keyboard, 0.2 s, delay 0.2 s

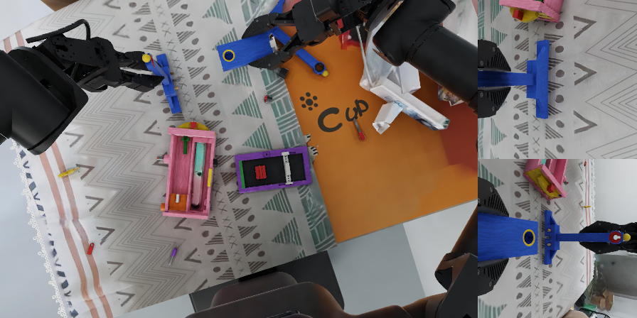R 33 718 244, -83 50 -23, -27 0 96, 56. L -178 685 183, 48 87 13, -27 1 96, 20. Camera 808, 1 100 -1, 100 -1 0

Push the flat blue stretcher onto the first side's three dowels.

R> x40 L> d1 f3 x20
